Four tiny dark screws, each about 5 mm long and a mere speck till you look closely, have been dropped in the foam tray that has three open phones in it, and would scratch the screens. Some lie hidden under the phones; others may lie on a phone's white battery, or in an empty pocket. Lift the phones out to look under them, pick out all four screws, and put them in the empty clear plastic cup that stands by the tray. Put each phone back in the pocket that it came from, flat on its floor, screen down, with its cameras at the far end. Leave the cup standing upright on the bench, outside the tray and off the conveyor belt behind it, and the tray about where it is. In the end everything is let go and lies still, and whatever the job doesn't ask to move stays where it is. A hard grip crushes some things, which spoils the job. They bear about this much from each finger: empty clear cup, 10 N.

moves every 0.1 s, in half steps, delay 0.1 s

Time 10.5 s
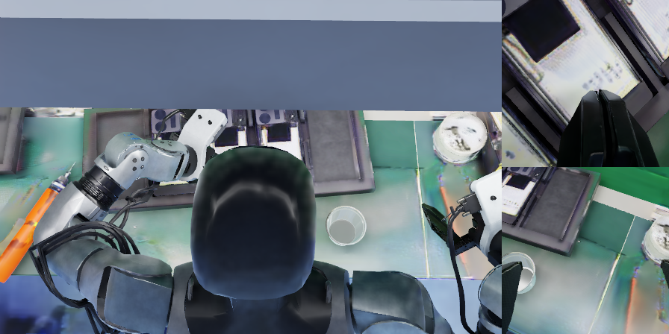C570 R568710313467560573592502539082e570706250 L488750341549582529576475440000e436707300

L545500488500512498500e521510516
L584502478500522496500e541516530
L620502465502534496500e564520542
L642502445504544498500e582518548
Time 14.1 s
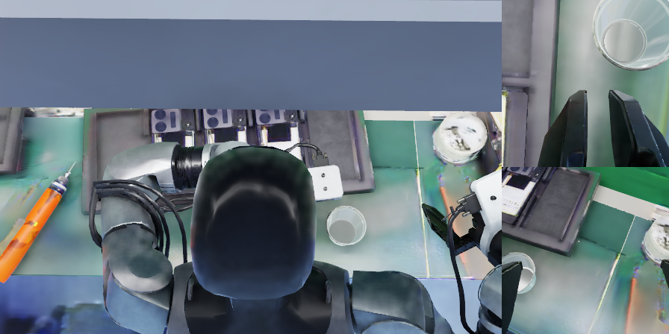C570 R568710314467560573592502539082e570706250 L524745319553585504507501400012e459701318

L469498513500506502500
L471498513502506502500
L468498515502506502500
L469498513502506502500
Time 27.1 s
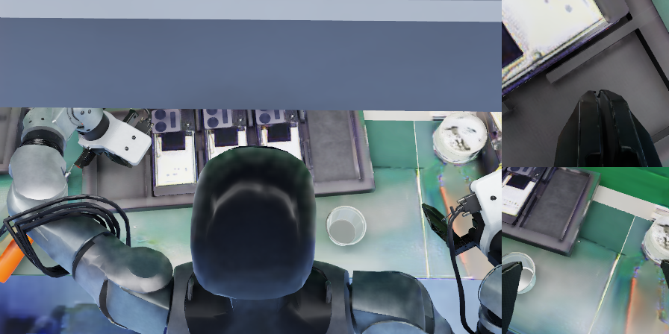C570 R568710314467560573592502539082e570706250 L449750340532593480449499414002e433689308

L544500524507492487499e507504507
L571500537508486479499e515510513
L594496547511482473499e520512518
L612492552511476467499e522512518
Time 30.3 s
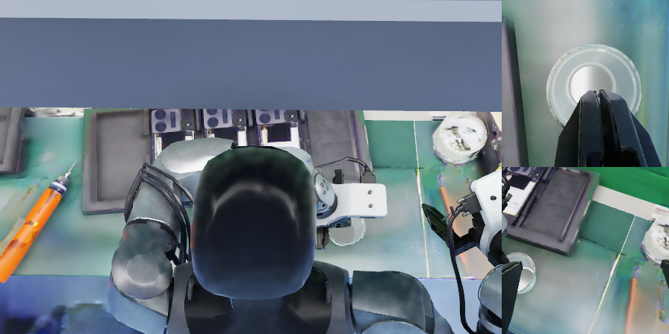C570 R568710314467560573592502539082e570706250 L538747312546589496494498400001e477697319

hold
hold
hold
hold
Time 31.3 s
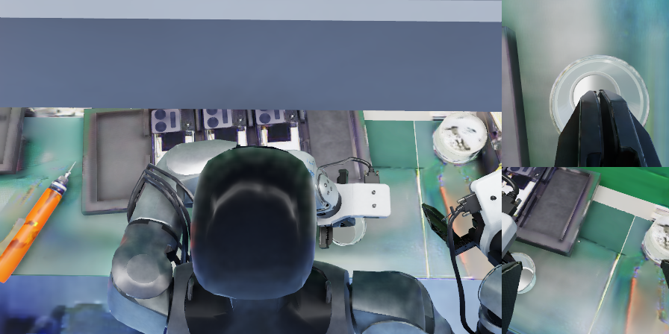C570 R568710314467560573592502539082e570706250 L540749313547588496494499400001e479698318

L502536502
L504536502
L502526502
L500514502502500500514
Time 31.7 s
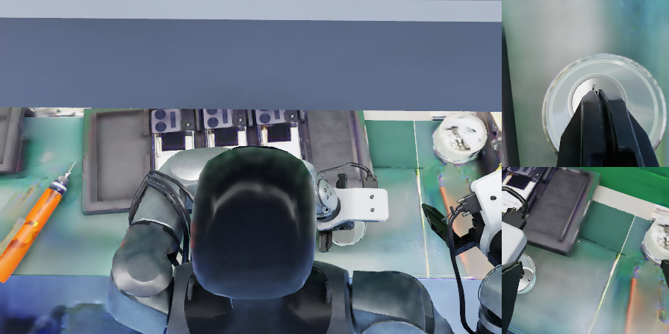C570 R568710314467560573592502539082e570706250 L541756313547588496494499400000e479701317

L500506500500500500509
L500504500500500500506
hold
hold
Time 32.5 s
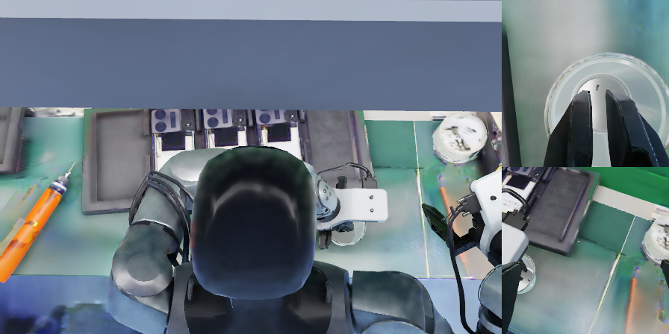C570 R568710314467560573592502539082e570706250 L540754314547588498494500400009e478700317

L469438493496500500506
L465450493
L464452497
L478462494498502500540
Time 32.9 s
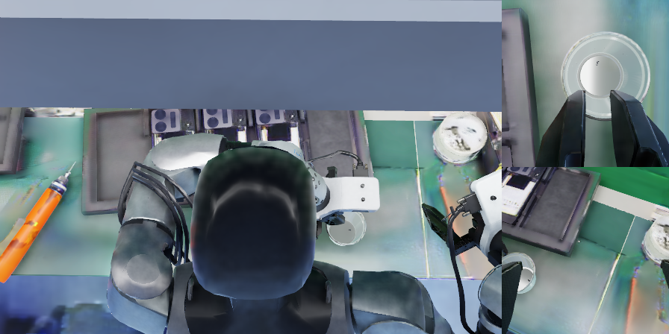C570 R568710314467560573592502539082e570706250 L535744314547588497495500400014e474696320

L491476493498502500540
L500488496500502500540
L500492498500502500535
L500494498500500500522
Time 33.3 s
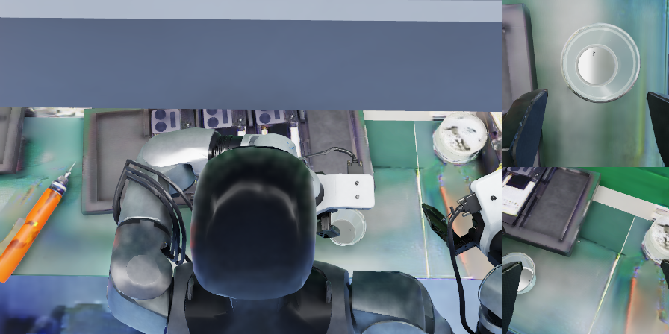C570 R568710314467560573592502539082e570706250 L533740314547588497494499400065e472695321

L500494498500500500509
L500494498
hold
hold
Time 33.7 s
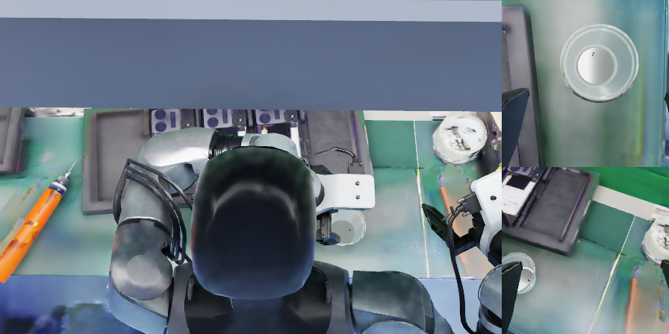C570 R568710314467560573592502539082e570706250 L533740314547588497494500400081e472694321

hold
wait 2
L502498504498496496500e496504500
L507494515497488490500e488514497
L513486531496472480500e479528492
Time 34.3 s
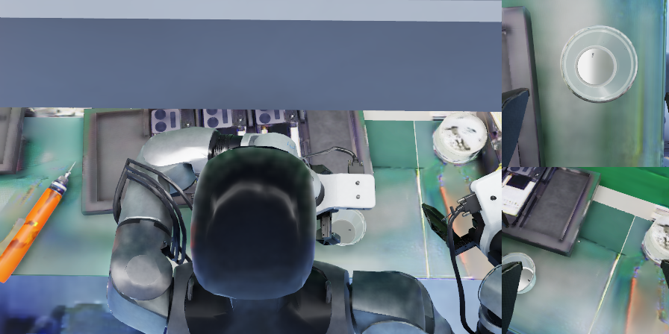C570 R568710314467560573592502539082e570706250 L533739314548588497495499400081e472695321

L511480557496456474500e469542487
L500476582495438467500e458552480
L478480604495424467500e450558471
L444488625497410472500e443560461
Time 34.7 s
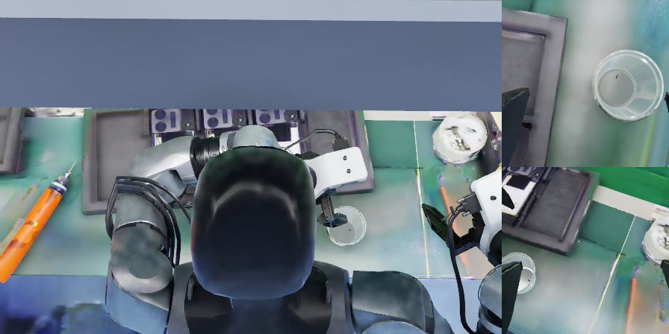C570 R568710314467560573592502539082e570706250 L533737323559580508523493403081e466702318

L407500634498400480500e442558452
L365516632497394490500e441554444
L331532615496392498500e441548438
L305542588493396507500e444540435
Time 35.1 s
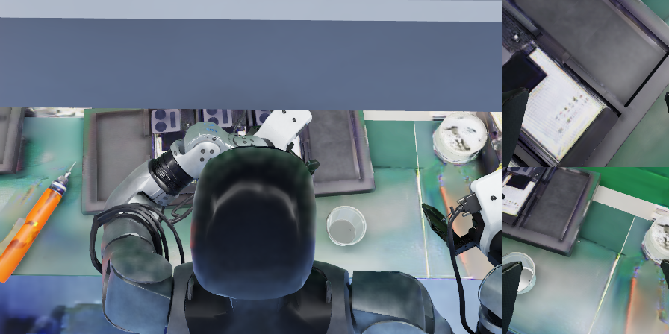C570 R568710314467560573592502539082e570706250 L515740344551576541573486433081e456713309

L294544559495402516500e448530435
L298540532494412522500e455520440
L321534506494426524500e463514446
L360522495494444520500e472508459
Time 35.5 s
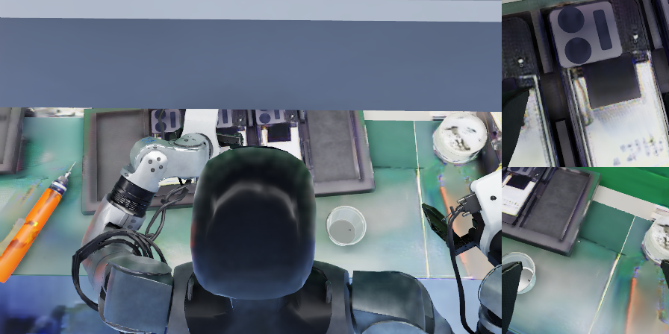C570 R568710314467560573592502539082e570706250 L481749353514582556599493485081e447718298

L408512492497466514500e480504474
L456506494497484506500e489500487
L484504495
L496504496
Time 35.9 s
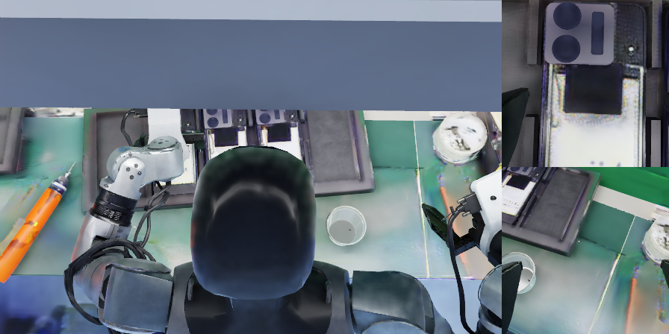C570 R568710314467560573592502539082e570706250 L466751353497583556600500506081e444719293

L497504494
L497506494
L499504494
L500504496
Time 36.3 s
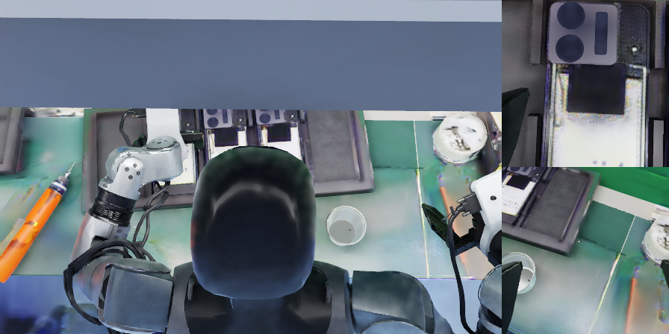C570 R568710314467560573592502539082e570706250 L465751353497583555600500507081e444719293

L500502496
hold
hold
hold
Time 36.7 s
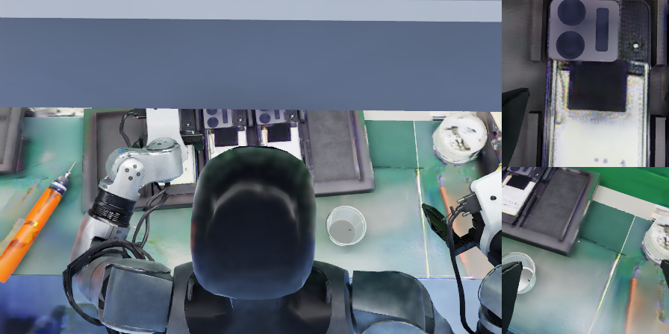C570 R568710314467560573592502539082e570706250 L465751352497583555600500506081e443719293

hold
L500504500
L500508502
L500510502
L498510504
L498508504
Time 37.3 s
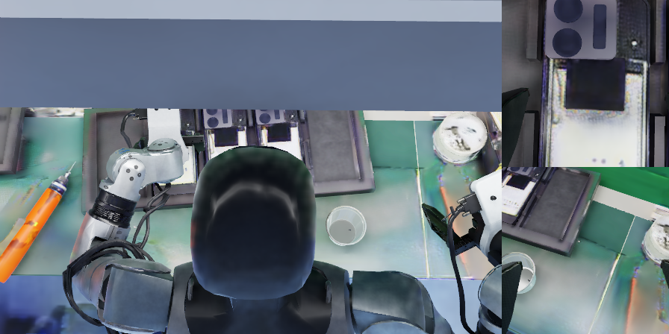C570 R568710314467560573592502539082e570706250 L466752352497584555600500506081e443719293

L500508504
L500508504
L500510504
L500510504
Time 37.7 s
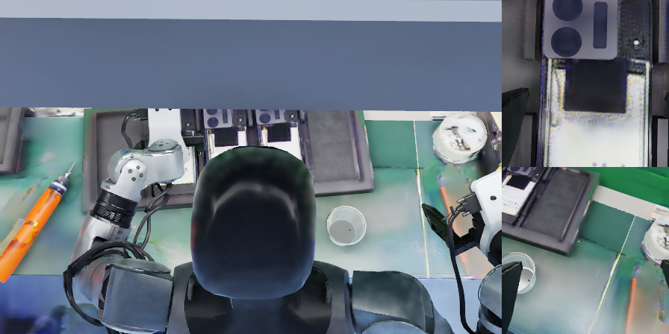C570 R568710314467560573592502539082e570706250 L466754352497584555600500506081e444719293

L500510502
L498506502
L498506502
L498508502
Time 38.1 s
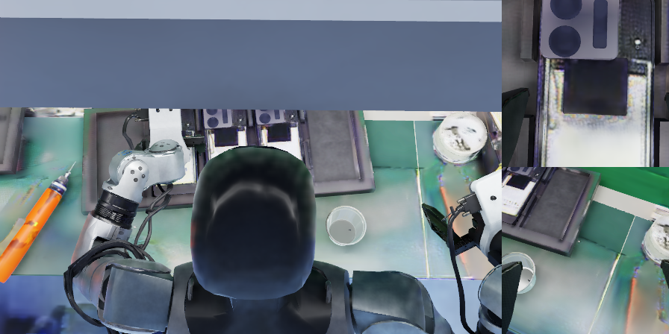C570 R568710314467560573592502539082e570706250 L466755353497584555600500506081e444720293

L498510502
L498506502
L498504502
hold
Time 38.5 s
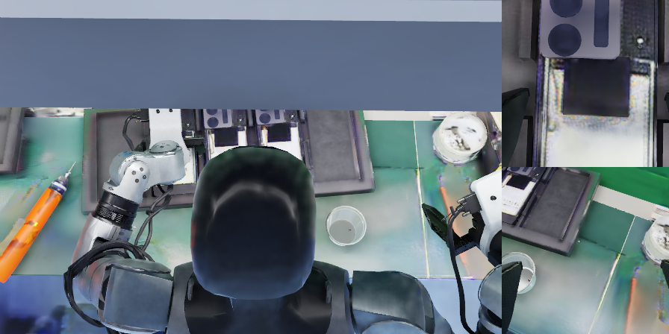C570 R568710314467560573592502539082e570706250 L466756353497584555600500506081e444720292

hold
L498506502
L500508502
L500512500
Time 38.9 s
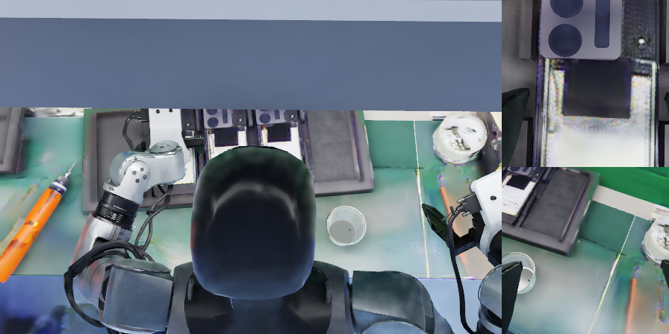C570 R568710314467560573592502539082e570706250 L466756353497584555600500506081e444720292

L500512500500502502500
L500508500
hold
L498500502500500500485
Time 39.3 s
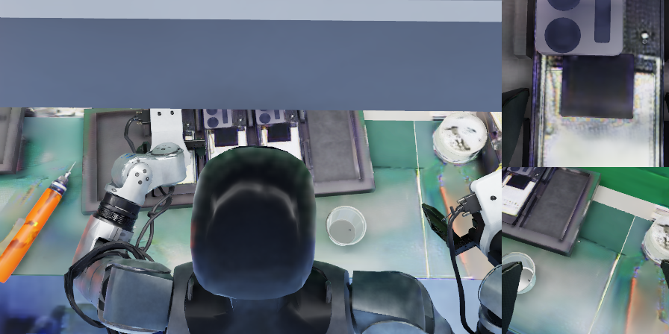C570 R568710314467560573592502539082e570706250 L466758353497584554600501505081e444720292

L500500502500500500485
L502500502500500500490
L500500502500500500490
L500500500500500500490
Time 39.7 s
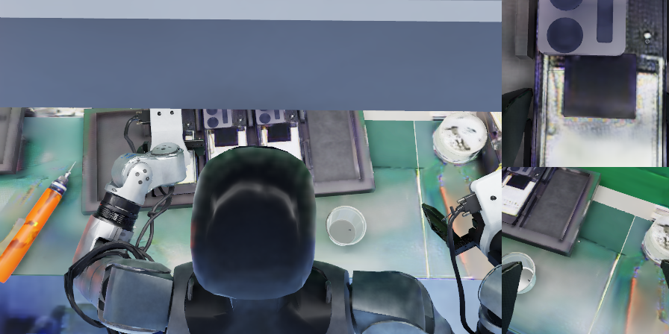C570 R568710314467560573592502539082e570706250 L466758353496584554600501505077e444720292

L500472500
L500444500
L472420495508500499490
L441414489516500497490
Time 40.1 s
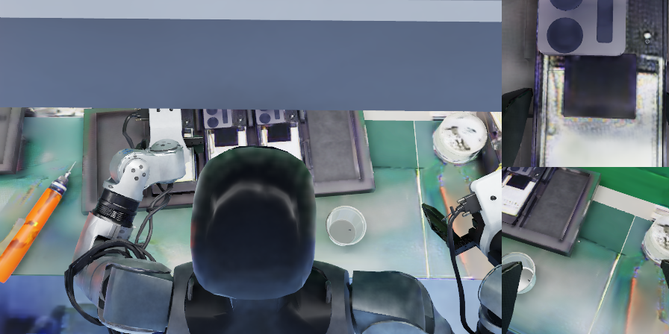C570 R568710314467560573592502539082e570706250 L465753352496584554600502505077e443719292

L413416482522498500490
L417414482524500496490
L419412484526502496490
L417408486526500498490
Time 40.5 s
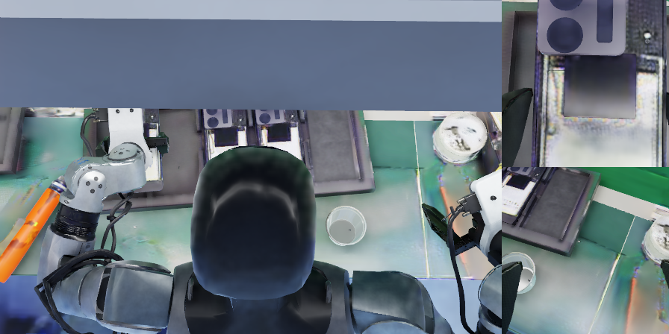C570 R568710314467560573592502539082e570706250 L450741349494578562600502506077e433714286

L415408486526500498490
L413406488526500498490
L440434494520500500490
L468458503514498501490
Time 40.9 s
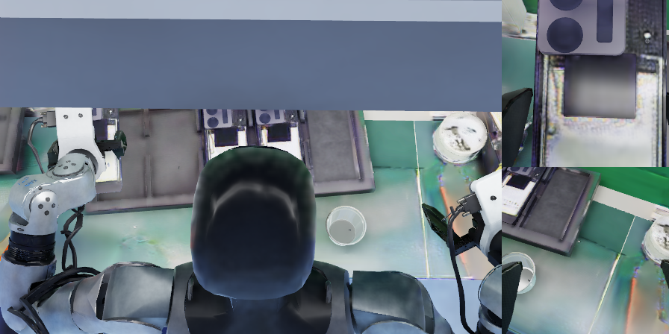C570 R568710314467560573592502539082e570706250 L437728345496570571600500506077e426707277

L490482503506498501490
L492492501
L494494501
L492494501
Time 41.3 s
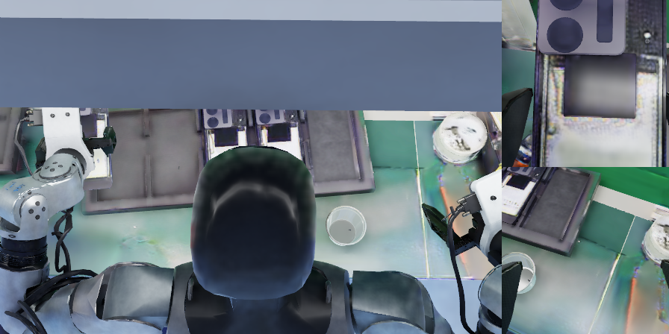C570 R568710314467560573592502539082e570706250 L435725346496568574600499506077e426706276

L494496499
L496496500
hold
hold
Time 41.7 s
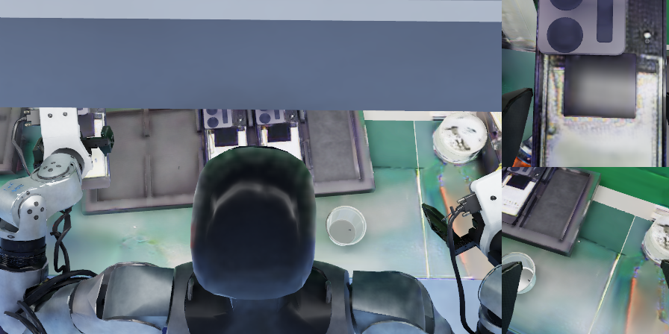C570 R568710314467560573592502539082e570706250 L434725346495567574600500506077e426706276

hold
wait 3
R500500502e500500500
R499502506502500502500e498504502
R499506512503502506500e497508506
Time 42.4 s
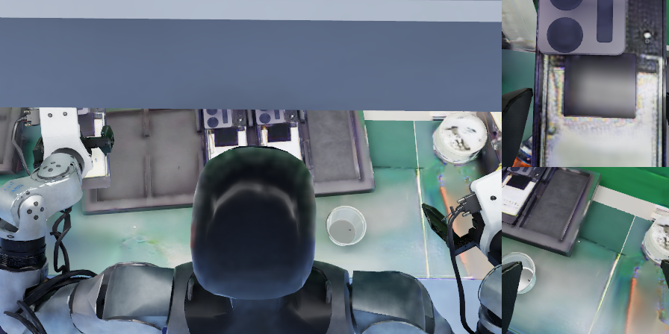C570 R569710314467559574592502539082e570706250 L434725346496567574600500506077e426706276

R498510520505502511500e495512510
R496516526507502515500e493516511
R493520533506502517500e491518515
R488522541508504521500e488522519
